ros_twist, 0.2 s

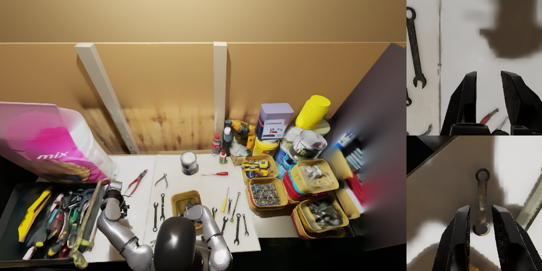R 110 102 14, -16 8 -98, 49 87 -1, 18. L 206 336 132, -18 -4 -98, -18 98 -1, 21. Camera -50 -61 1051, 66 0 -75, 3 -100 2

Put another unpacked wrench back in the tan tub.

right_twist: {linear: {x: -0.001, y: -0.001, z: -0.006}, angular: {x: 0.00, y: 0.00, z: 0.00}}
right_gripper: {position: 0.019}
left_twist: {linear: {x: 0.000, y: 0.000, z: 0.000}, angular: {x: 0.00, y: 0.00, z: 0.00}}
left_gripper: {position: 0.021}
